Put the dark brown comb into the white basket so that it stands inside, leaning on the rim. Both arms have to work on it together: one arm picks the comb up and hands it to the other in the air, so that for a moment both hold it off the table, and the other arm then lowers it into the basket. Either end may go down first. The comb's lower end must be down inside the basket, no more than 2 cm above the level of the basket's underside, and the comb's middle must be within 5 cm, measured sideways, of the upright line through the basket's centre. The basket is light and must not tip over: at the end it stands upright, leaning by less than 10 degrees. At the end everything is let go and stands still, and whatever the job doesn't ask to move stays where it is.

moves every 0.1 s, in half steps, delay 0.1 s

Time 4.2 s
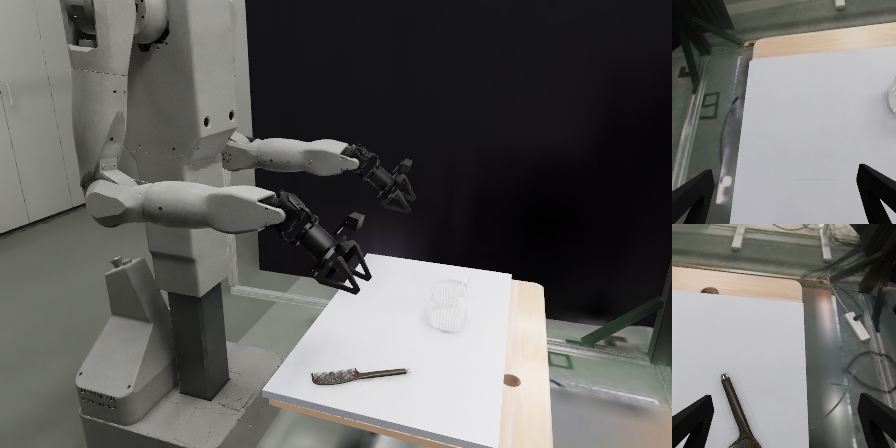C520 R516616474574559467468488406089e374588530 L560619614576563485469516406089e414588653 E500553

B515500500
B510500500
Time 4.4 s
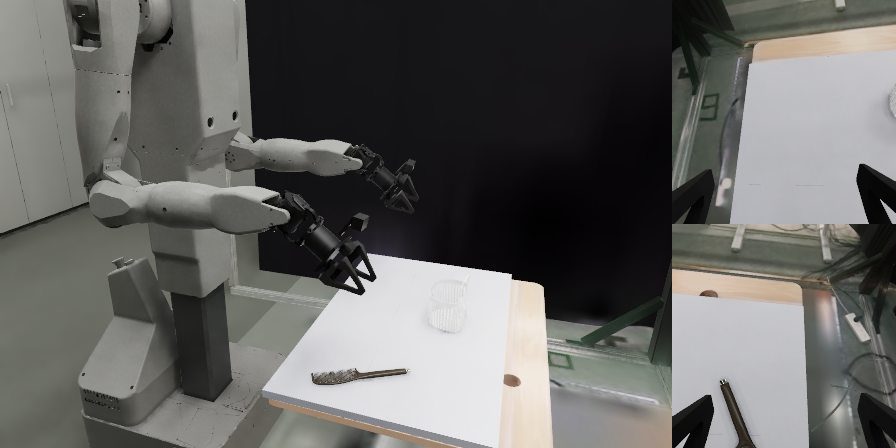C520 R519616474574559467468488406089e377588530 L562619613576563485469516406089e416588652 E500553

B505500500
hold
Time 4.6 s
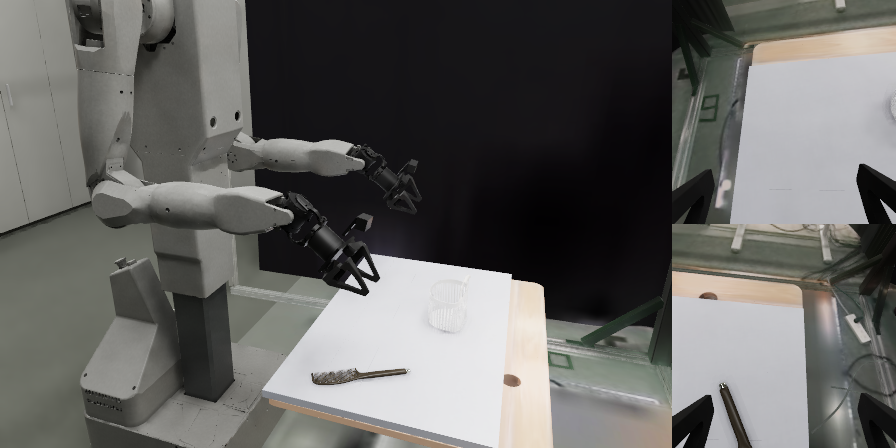C520 R520616473574559467468488406089e378588529 L563619613576563485469516406089e417588652 E500553

hold
hold
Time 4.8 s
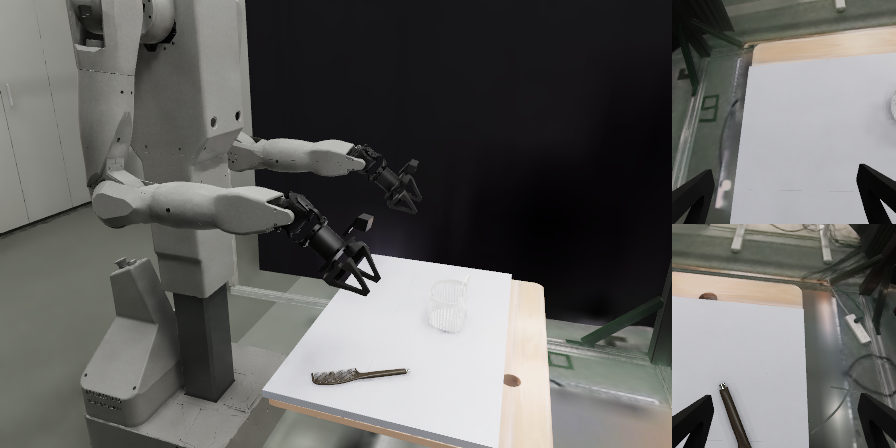C520 R520616473574559467468488406089e378588529 L563619613576563485469516406089e417588652 E500553

R503512503501496502500e506500498
R513542508501488510500e519500493
R524584515503480520500e540498486
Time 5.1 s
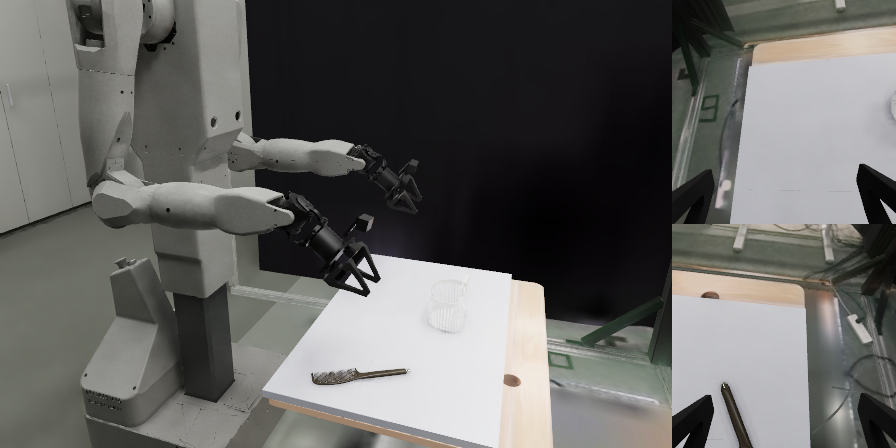C520 R520620474574561471472487405089e379588529 L563619613576563485469516406089e417588652 E500553

R530614519506472530500e559496480
R524632528509466537500e570492476
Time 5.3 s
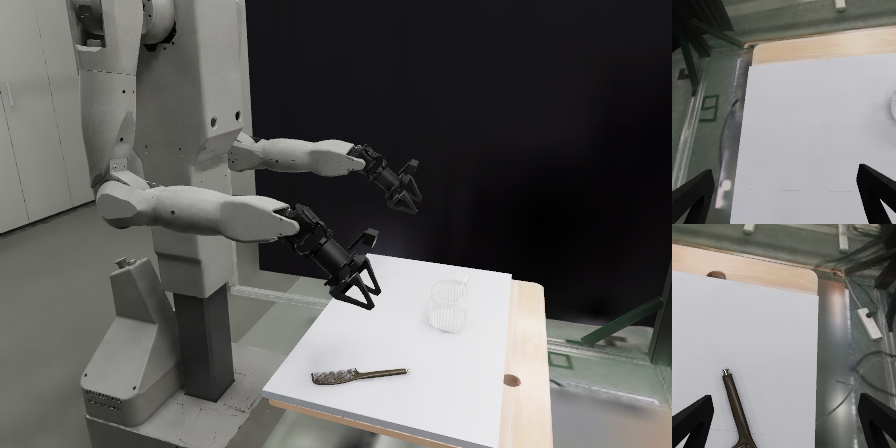C520 R523631476570569479483487402089e384588527 L563619613576563485469516406089e417588652 E500553

R510636528512466540500e574490475
R496628525514468542500e572488475
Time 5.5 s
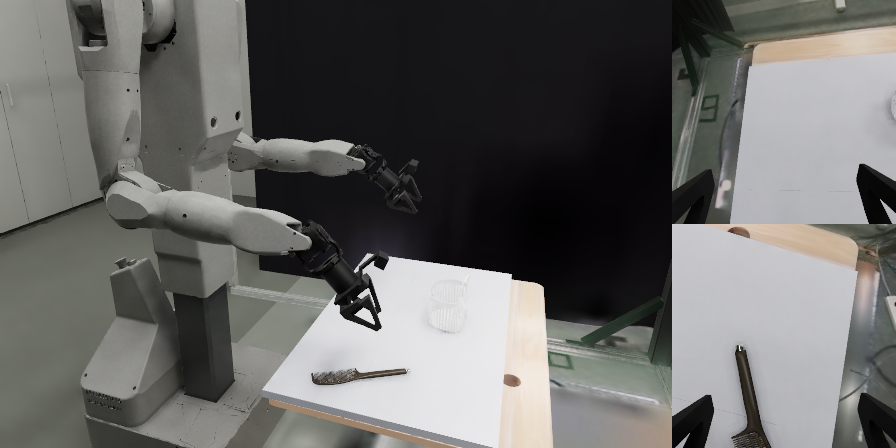C520 R524645480561579491498490401089e390587525 L563619613576563485469516406089e417588652 E500553

R484610520514474540500e564486478
R482580515510480530500e551488482
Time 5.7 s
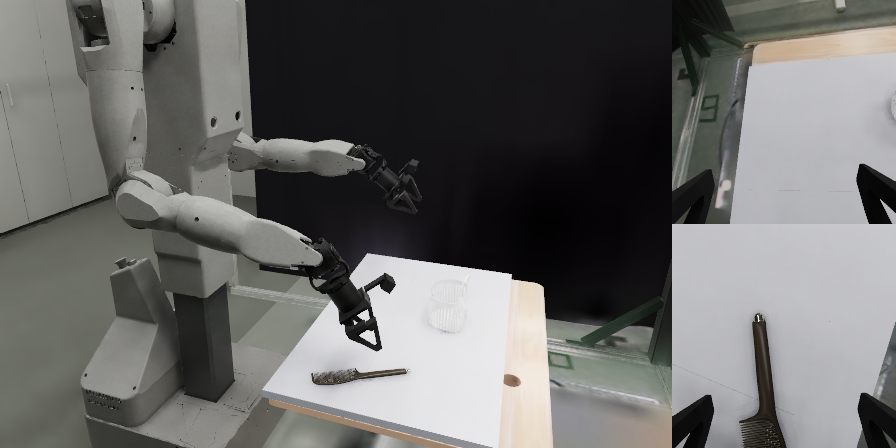C520 R521658483549587501509496400089e396586523 L563619613576563485469516406089e417588652 E500553

R489546510507488519500e532492489
R496518501503496508500e514496493
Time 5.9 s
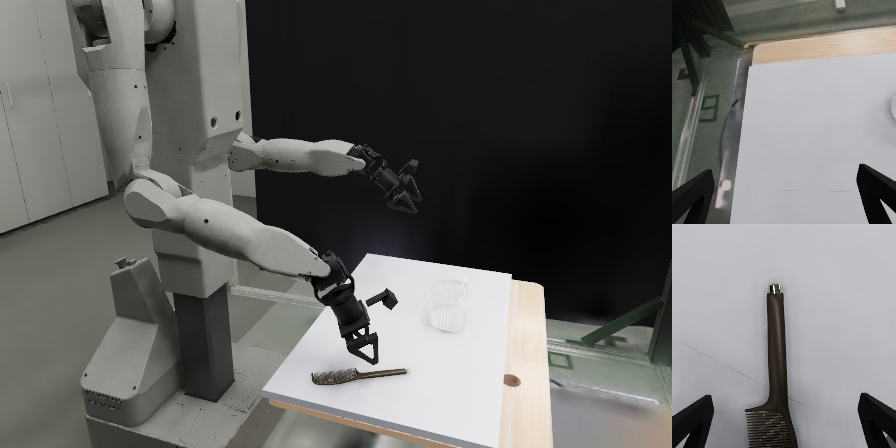C520 R520664484542590505514499401089e400585522 L563619613576563485469516406089e417588652 E500553

hold
hold
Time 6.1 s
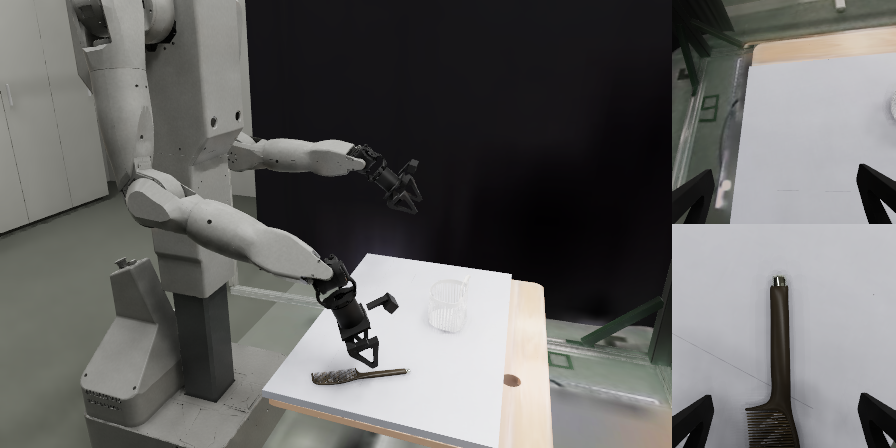C520 R520664484542591506514500401089e401585522 L563619613576563485469516406089e417588652 E500553

hold
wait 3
R506518504500500500460
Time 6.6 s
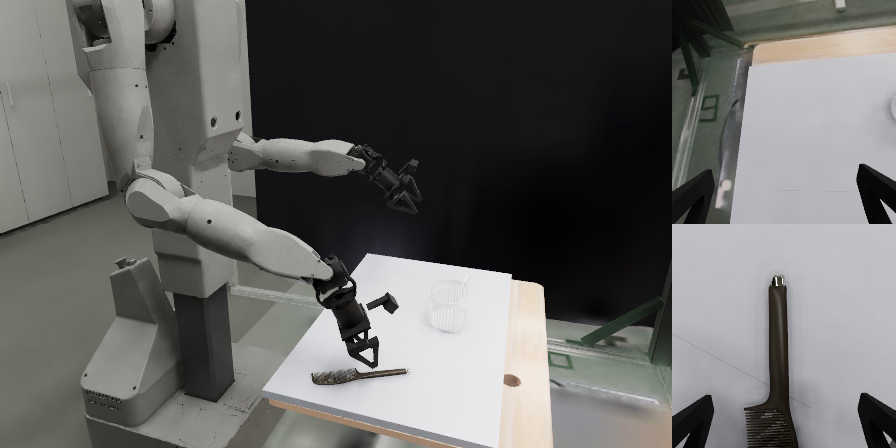C520 R520664484542591506514499401089e401585521 L563619613576563485469516406089e417588652 E500553

R511538509502500499460
R512554511502500499469
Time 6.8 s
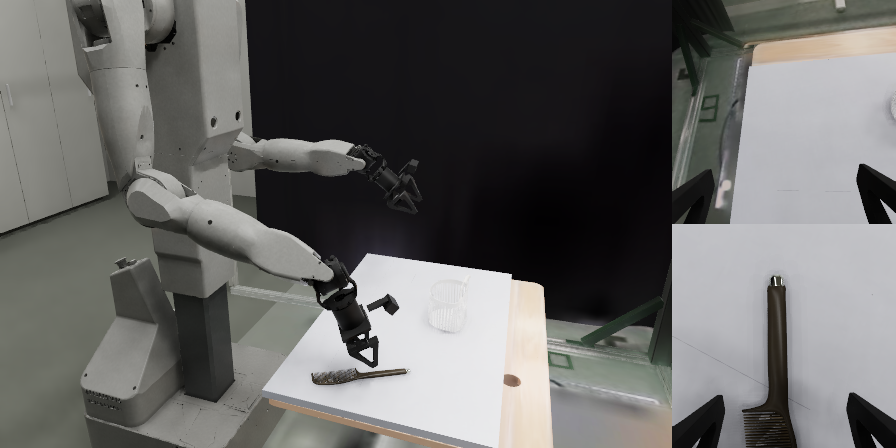C520 R520667483542591505514499401055e403584521 L563619613576563485469516406089e417588652 E500553

R512556515502498499490
R508544512
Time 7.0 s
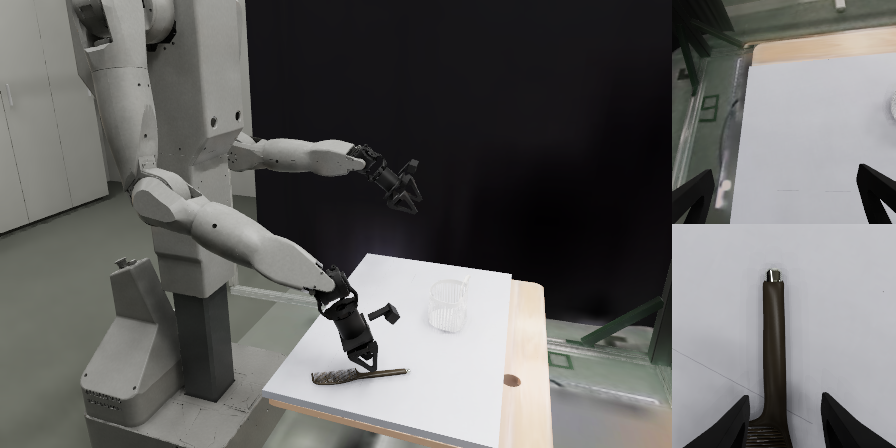C520 R521673485542591506515500401044e406584522 L563619613576563485469516406089e417588652 E500553

R506534504
R504520501
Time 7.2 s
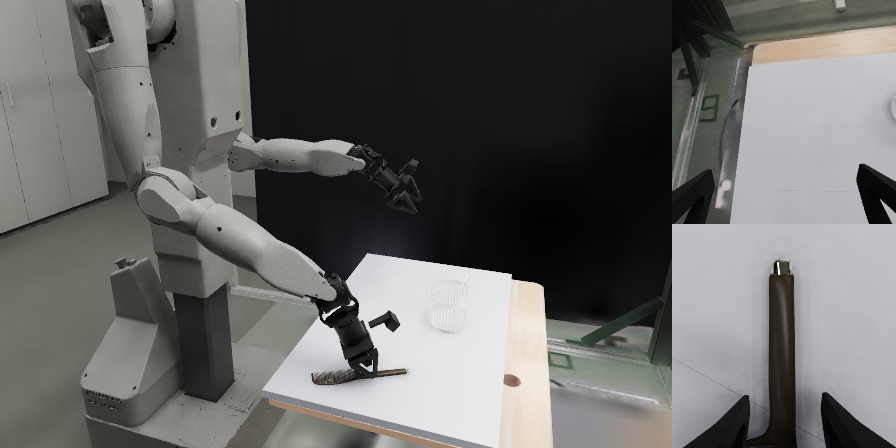C520 R521677485542591507516500401044e408583522 L563619613576563485469516406089e417588652 E500553

R505510502
R503504503500502500460
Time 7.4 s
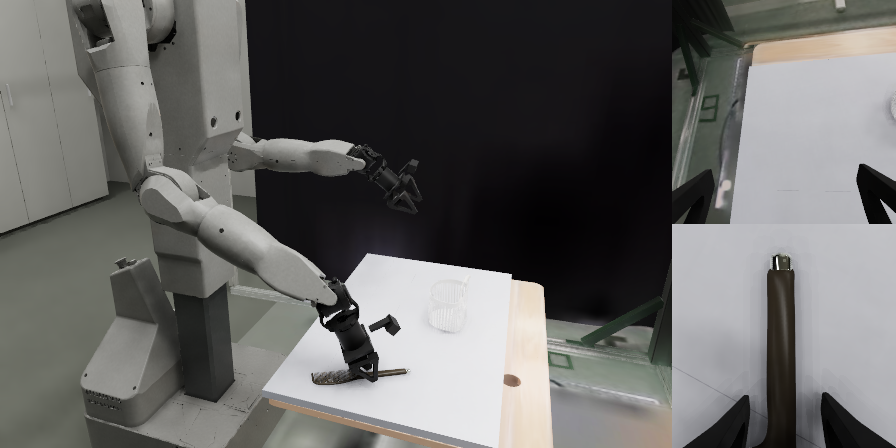C520 R521678485541591507516500401044e409583522 L563619613576563485469516406089e417588652 E500553

R503500503500502500460
R501500504500500500470
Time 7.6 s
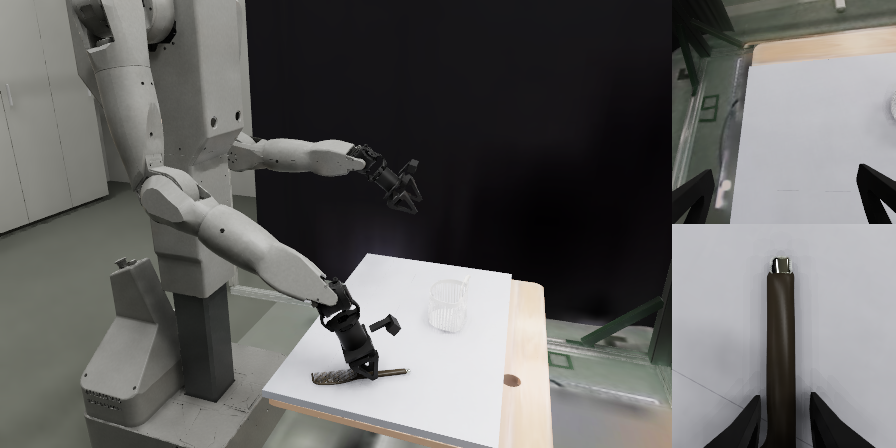C520 R522678485542591507515500401016e409583522 L563619613576563485469516406089e417588652 E500553

R501500502500500500485
R500502500500500500485
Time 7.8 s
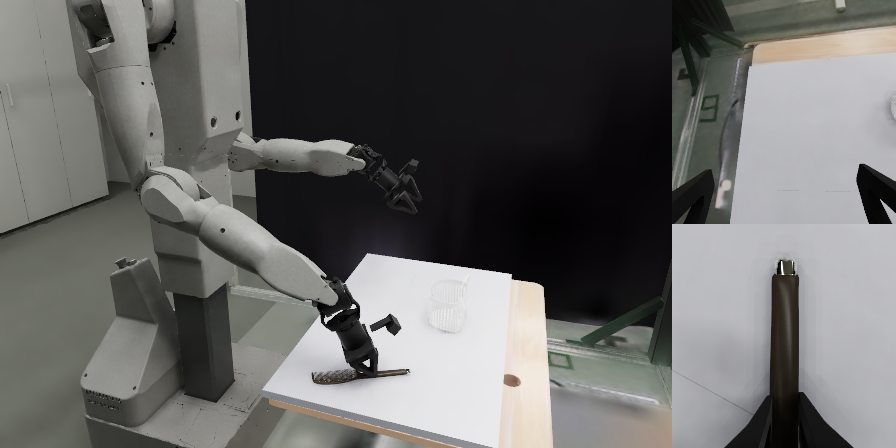C520 R522678485542591507515500401016e409583522 L563619613576563485469516406089e417588652 E500553

R500500500500500500485
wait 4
R501484502 L495496485498508501500
R501466502 L488492470494518502500
R502438506506490494490 L480486448493530504500
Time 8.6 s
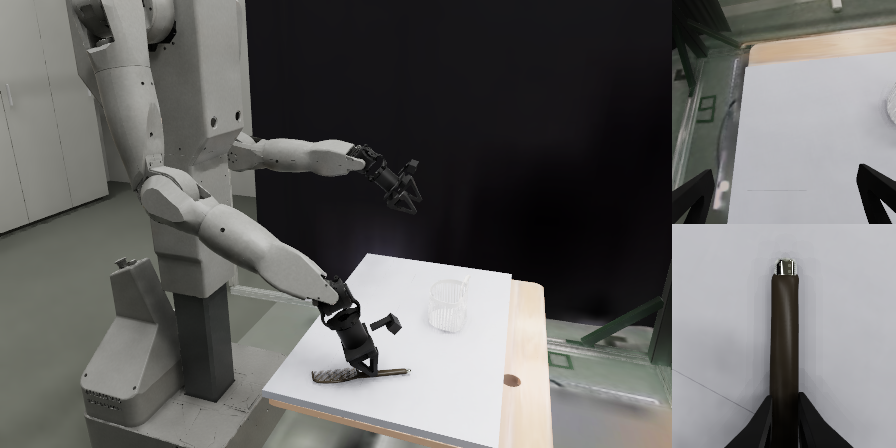C520 R523675486542591507515501401016e408583522 L562619609575563479463513408089e418588654 E500553

R501424508511480490490 L475482441491538505500
R494418506515472488490 L474478431489546504500
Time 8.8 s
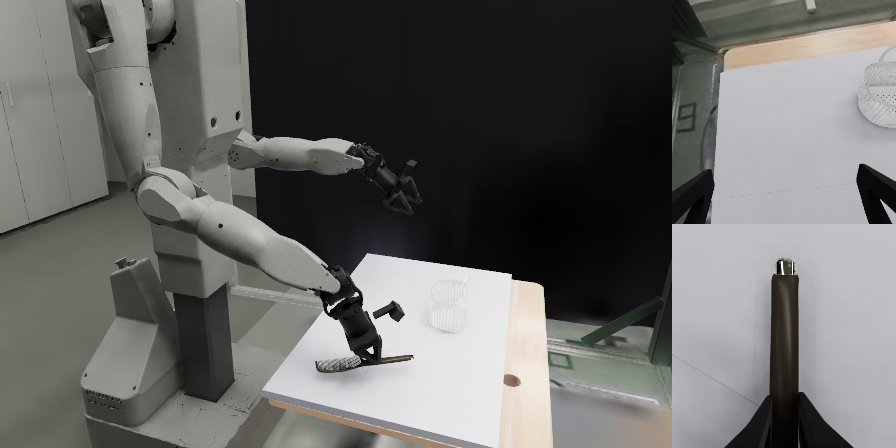C520 R524666490544588515522505403016e405584520 L558619602569564467451508413089e419587659 E500553

R494414506518466485490 L474476431489550504500
R500414517519464483490 L478472431489552504500
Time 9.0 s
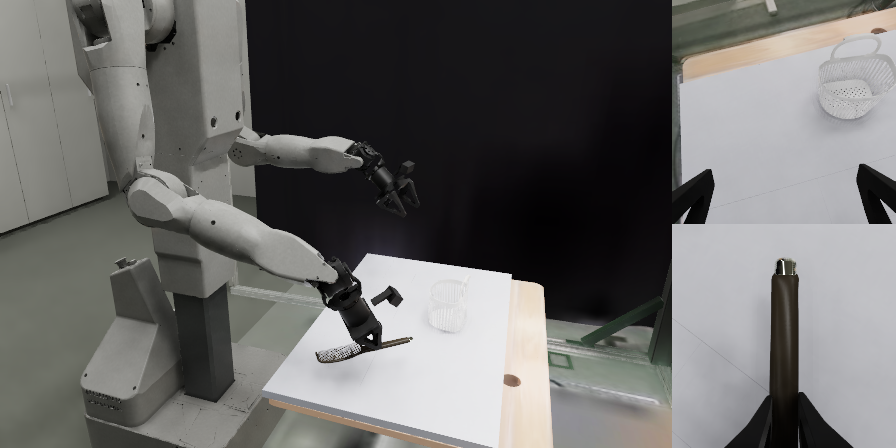C520 R524658491546585527534511406016e401584516 L554617594560564452436503424089e423585665 E500553

R503418527519464483490 L484470434489550504500
R504426543519464483490 L486476441489550504500
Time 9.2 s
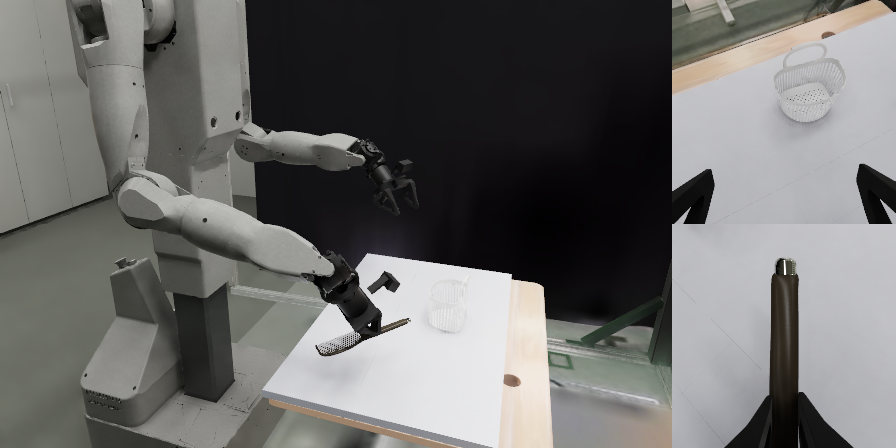C520 R523650493547580538546515412016e399583511 L551614586548562438422498437089e428583670 E500553

R509432556522462484490 L484480442489550504500
R514438565523462481490 L487484445489550504500
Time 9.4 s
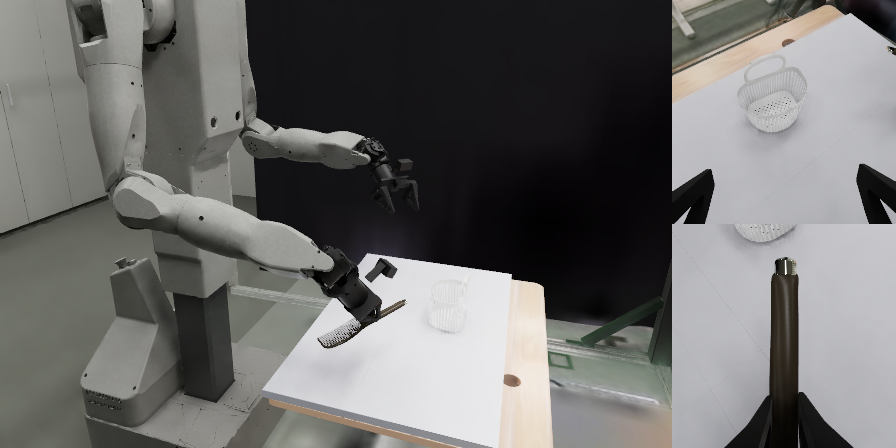C520 R523644500545573551558519421016e399582509 L548613579534560428412493453089e435581673 E500553

R516440566521462482490 L491482448487550505500
R516448577521464482490 L494482451487550505500
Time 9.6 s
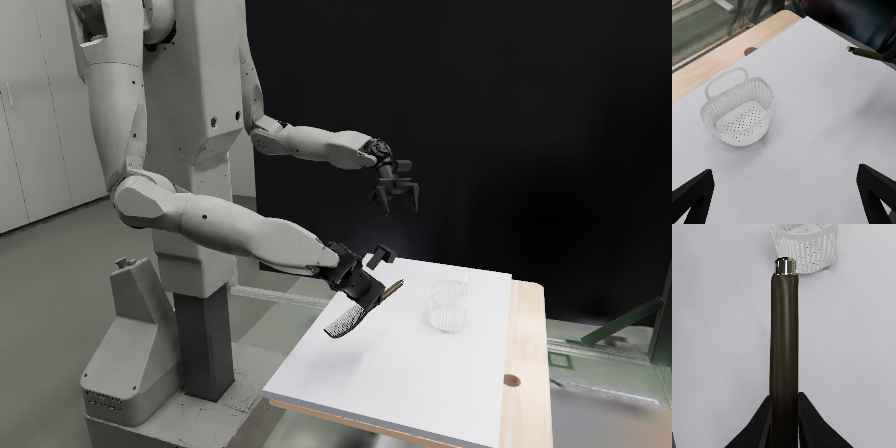C520 R525638507542566563570521431016e401582508 L545612573518557420405489470089e443579674 E500553

R515456586522464484490 L497482454487550505500
R518466595524464483490 L500484456487550505500
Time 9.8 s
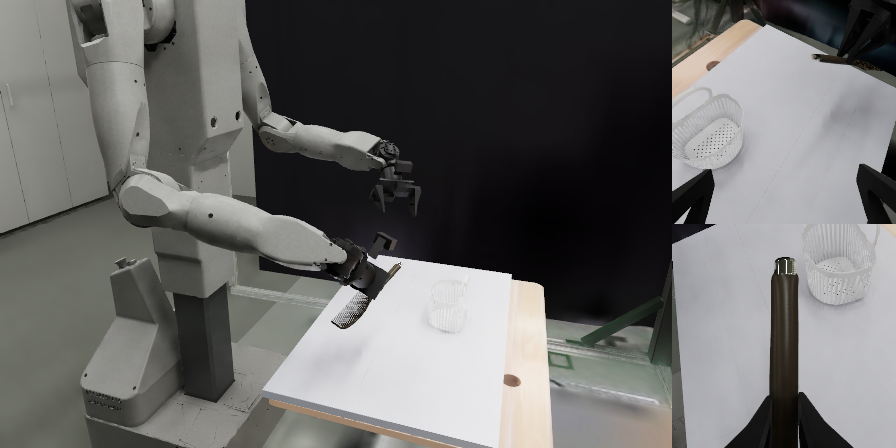C520 R526634515537558572579521442016e405581509 L542611568501553415402485490089e451576673 E500553

R520470607524462483490 L500484458486548503500
R521476597521470487490 L505486465488540502500
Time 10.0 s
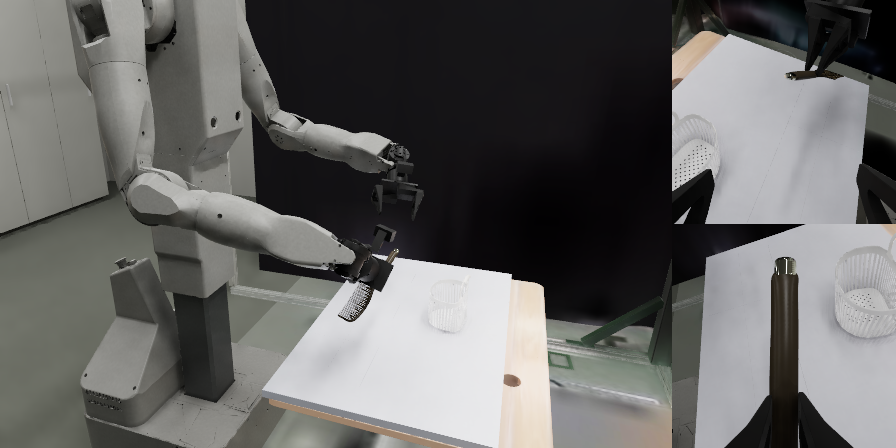C520 R527631525530550581587521455016e409580511 L541611565485549414402483508089e458574670 E500553

R519480580515476488490 L504488469489534504500
R513488555510484492490 L502490474491526503500
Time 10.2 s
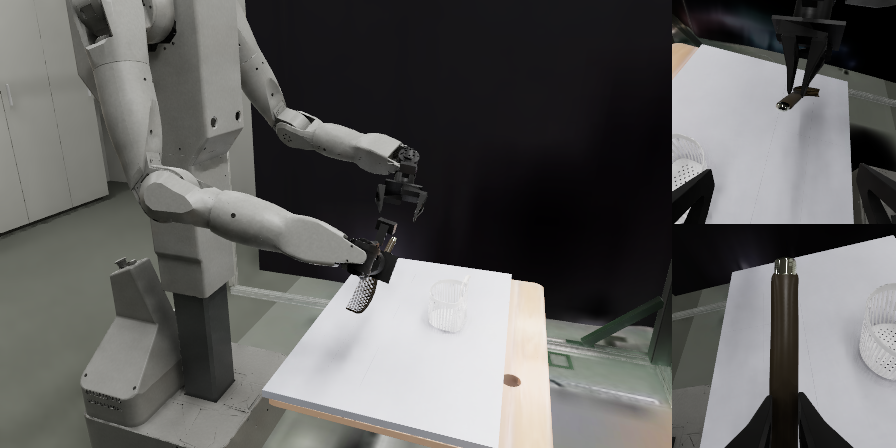C520 R529630534524544586591519464016e414580514 L541610562473545415404482521089e464572666 E500553

R509492537507488496490 L501492478494518502500
R504496518506494498490 L504494488498508501500
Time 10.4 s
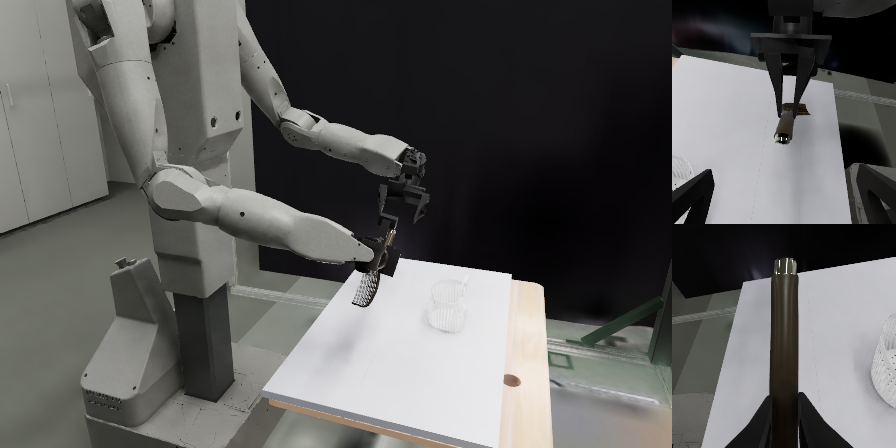C520 R530629539521541589593519469016e416579515 L540610560467543416406482528089e467571663 E500553

R501498504 L502498495
Re499498490
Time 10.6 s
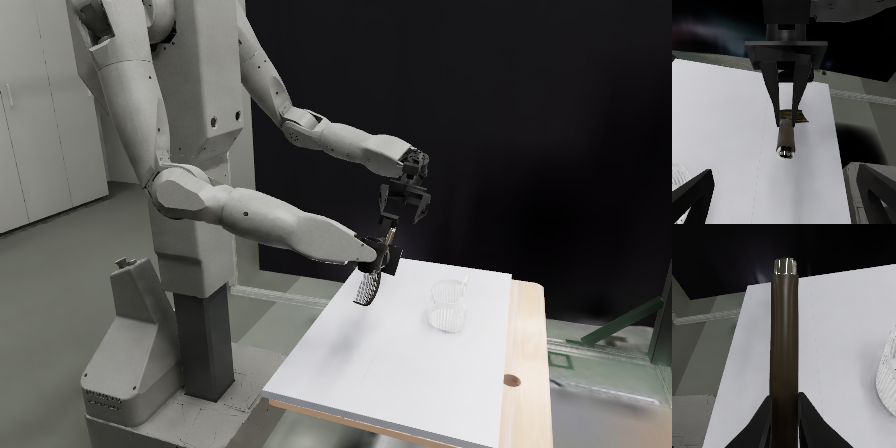C520 R530629540521540589593519470016e417579516 L541610560466543416406482529089e468571662 E500553

hold
R500500494
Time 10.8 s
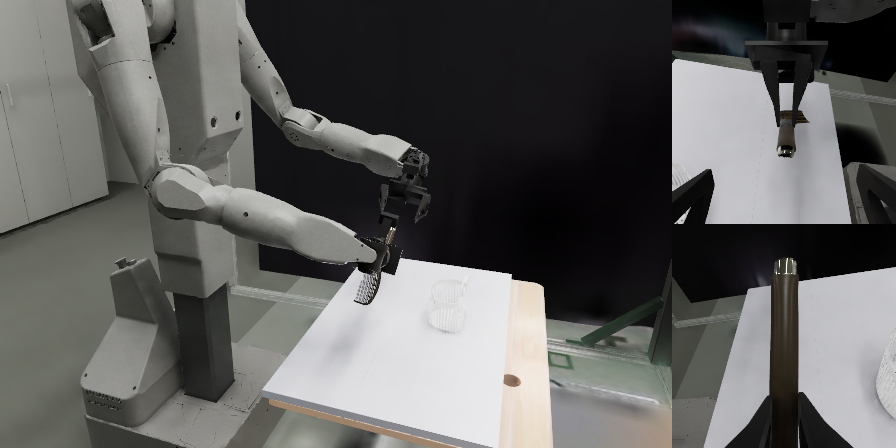C520 R530629540520540590594519470016e417579515 L541610560466543416406482529089e468571662 E500553

R501500496
hold
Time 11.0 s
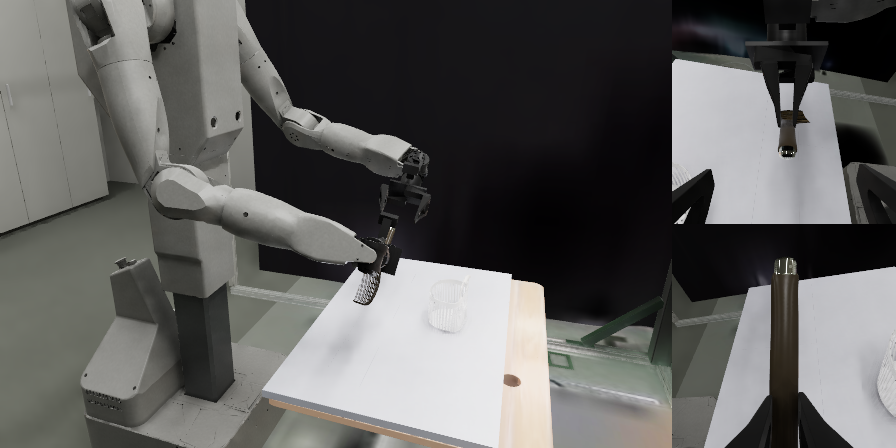C520 R530628540521540589593519470016e417579515 L541610560466543416406482529089e468571662 E500553

hold
hold
hold
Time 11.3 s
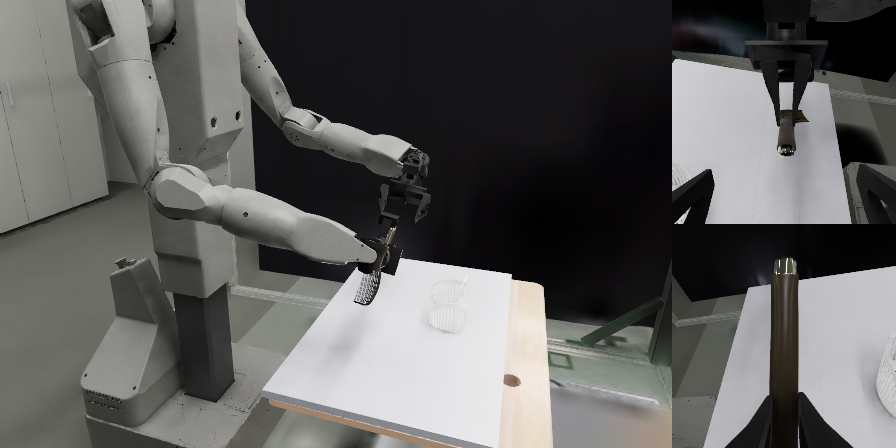C520 R530628539521540589593519470016e417579515 L541610560466543417406482529089e468571662 E500553

hold
hold
